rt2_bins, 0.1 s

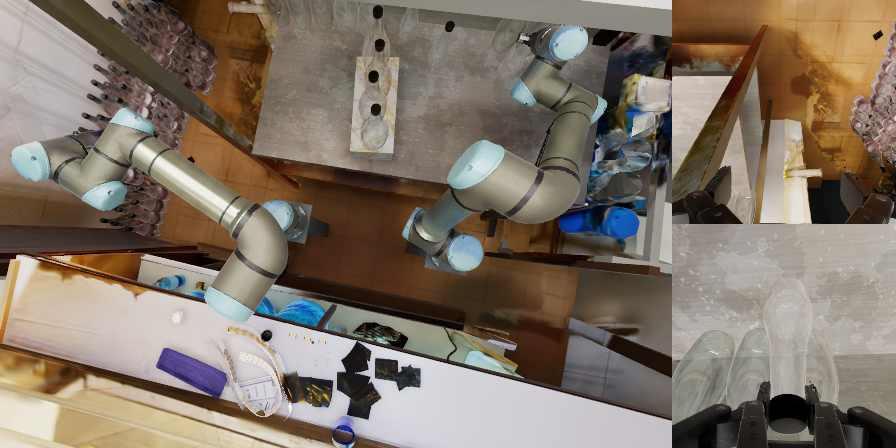R 715 -410 228, 57 -4 -82, 8 100 0, 30. L 156 690 429, 49 -1 -87, 3 100 0, 88. Camera -26 -5 1282, 4 11 -99, 19 -98 -10

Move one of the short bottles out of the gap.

0 129 108 128 128 128 125 255 128 128 128 128 128 128 0
